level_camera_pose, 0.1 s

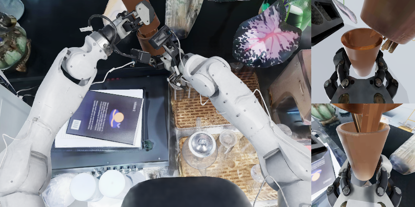R -65 800 519, -72 32 62, 66 3 75, 75. L -80 643 556, 73 -4 69, -52 62 59, 72. Camera 1067, -6 93 37, 100 7 0
R484700380428532562566503575075 L480661389573496569448562559072

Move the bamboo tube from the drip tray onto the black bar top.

R484700380428530562566503575035 L480660389572497569446559560031
